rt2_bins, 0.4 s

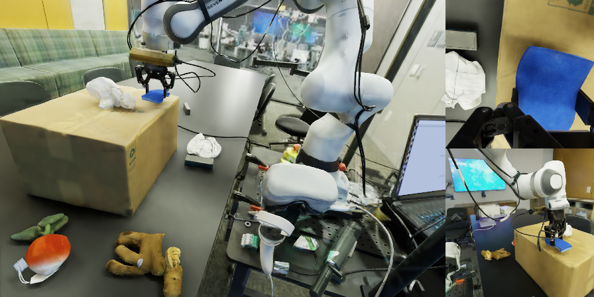R 616 -65 300, 6 -12 -99, 96 29 3, 62. Camera 179 664 566, 17 -86 -49, -95 -28 15

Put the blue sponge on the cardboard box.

0 128 128 120 129 128 127 191
